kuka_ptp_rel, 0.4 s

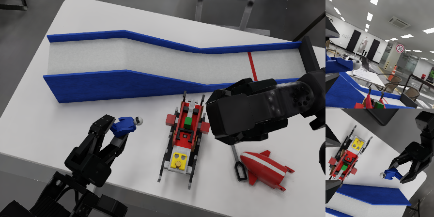R joints 111 -136 -115 -121 -5 31 71, 412 -8 326, 5 51 -86, 77 54 36, 52. L joints 36 28 -10 -126 -51 7 16, 375 194 208, 98 -19 4, -4 -40 -91, 54. Camera 151 7 853, 42 15 -90, 33 -94 0

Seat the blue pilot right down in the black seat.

R: PTP_REL {A1 -0.06, A2 0.02, A3 0.05, A4 0.00, A5 -0.06, A6 0.00, A7 -0.05}
R: GRIP(52.6)
L: PTP_REL {A1 -10.66, A2 -10.67, A3 -14.87, A4 7.63, A5 -29.13, A6 7.54, A7 10.34}
L: GRIP(13.3)
